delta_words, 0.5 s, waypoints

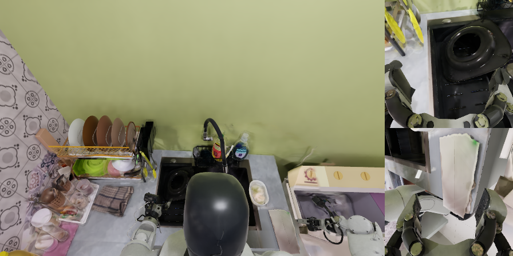R 550 1074 310, -63 72 30, 76 66 2, 92. L -198 1069 452, 18 25 95, 98 2 -19, 120. Camera 1177, -1 74 67, 100 2 0

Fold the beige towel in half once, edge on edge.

R left 16 up 42 away 22 tipaway 6 cw 2 tipright 9 open 28
